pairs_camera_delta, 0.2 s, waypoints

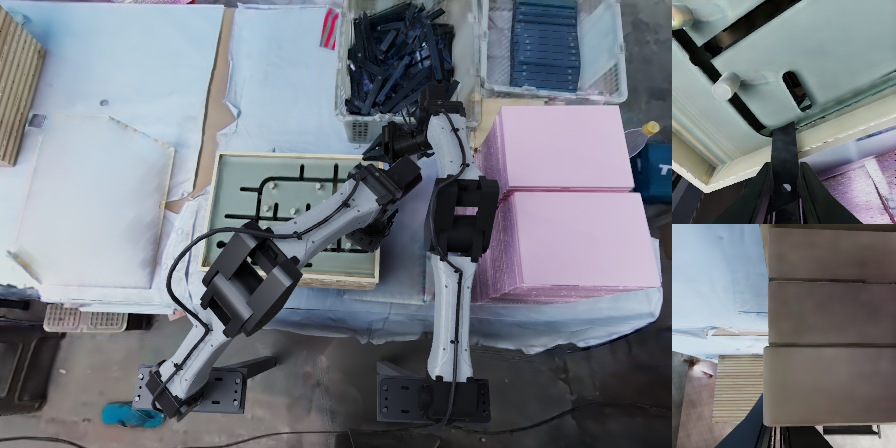R 76 -161 927, -76 15 63, -3 96 -27, 6. L 78 28 839, 10 35 93, 53 -81 25, 17. Camera 1006, -1 -28 -96

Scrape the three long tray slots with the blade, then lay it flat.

R: position x=+0 y=+0 z=+0 rotation rx=+0.0 ry=+0.0 rz=+0.0 grip=-6 | L: position x=-6 y=-10 z=+5 rotation rx=-3.5 ry=-4.1 rz=-12.0 grip=-17
